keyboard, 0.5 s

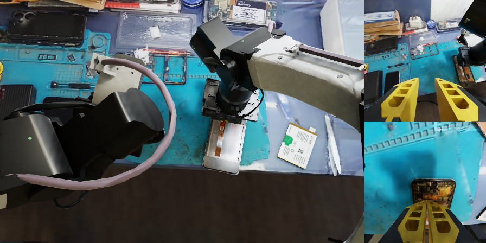R 119 678 285, 2 100 6, 98 -1 -19, 0. L -64 533 237, 17 69 71, 97 1 -24, 28. Camera 702, 4 93 37, 100 -5 0

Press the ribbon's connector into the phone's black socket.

R> d4 s3 i1 L> x1
